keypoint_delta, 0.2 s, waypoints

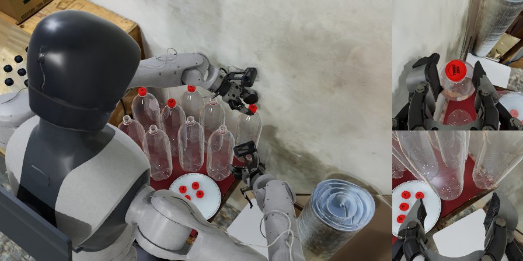R 158 1134 643, -32 53 79, 93 1 37, 86. L 198 1028 805, 82 50 -28, -32 0 -95, 43. Camera 1356, 0 82 57, 100 0 0

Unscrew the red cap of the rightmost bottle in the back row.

R521481518498491506508490506 L500500500499500495502500503
